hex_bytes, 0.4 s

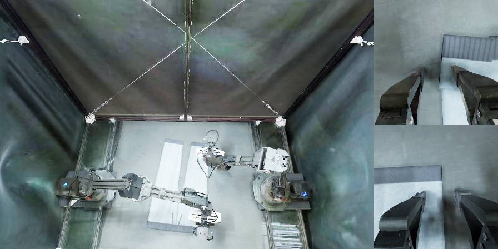R 155 1230 450, 10 82 56, 99 -3 -13, 37. L 119 1228 54, 9 92 -38, -99 13 10, 37. Camera 1247, 2 89 45, 100 -2 0

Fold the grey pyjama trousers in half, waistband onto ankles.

81C8027DF80480583BFFF8038017F57FB7FE804FFF
